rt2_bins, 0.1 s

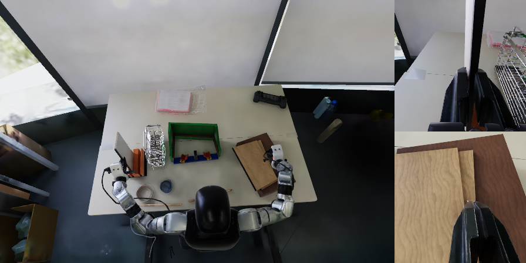R 343 -328 104, 75 16 -65, 18 -98 -3, 0. L 315 416 181, 98 10 -14, 10 -99 3, 6. Camera -99 42 1175, 49 0 -87, -3 -100 -2

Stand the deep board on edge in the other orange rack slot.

0 128 128 128 128 128 128 255 128 129 124 126 129 129 255
